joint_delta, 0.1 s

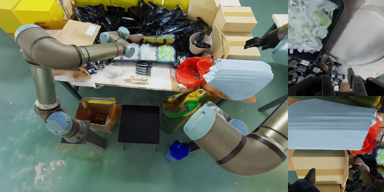R joints 45 -126 110 -94 -70 -40, 378 -529 424, 48 3 -88, -1 100 3, 88. L joints 52 -62 92 -93 -71 200, 535 336 74, -15 54 -83, -89 -43 -12, 33. Camera -189 0 972, 44 3 -90, 5 -100 -1

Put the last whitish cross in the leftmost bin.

L481461585346428547501
